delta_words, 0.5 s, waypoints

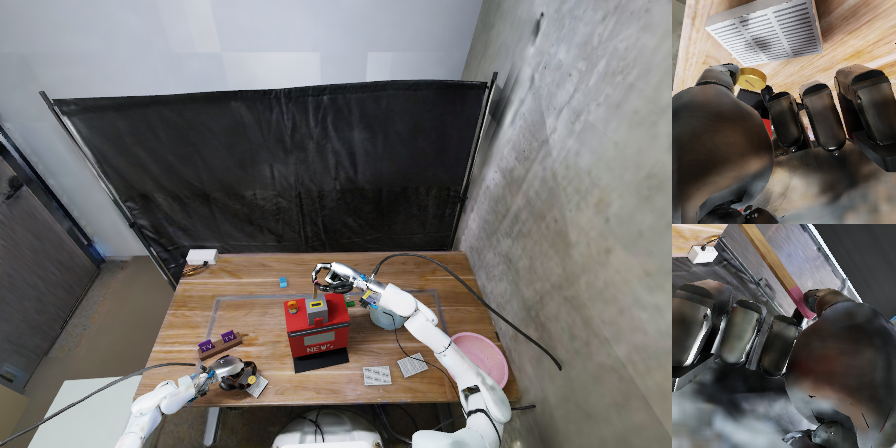R -64 853 588, -96 13 -25, 26 2 -97, 0, tips 10 -153 234, 8 -161 235, 13 -140 144, 30 -147 140, 45 -146 122. L -311 1276 446, 53 85 -8, 19 -2 98, 27, tips -39 140 238, -40 177 238, -17 145 148, 0 151 137, 18 158 128. Camera 1340, 0 71 71, 100 -1 0

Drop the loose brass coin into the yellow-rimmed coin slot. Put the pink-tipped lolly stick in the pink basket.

R right 168 down 55 near 48 tipnear 14 cw 19 tipright 23 close 1t500501501i500501500 L right 40 up 119 away 63 tipaway 6 cw 16 tipleft 18 close 27i500500500
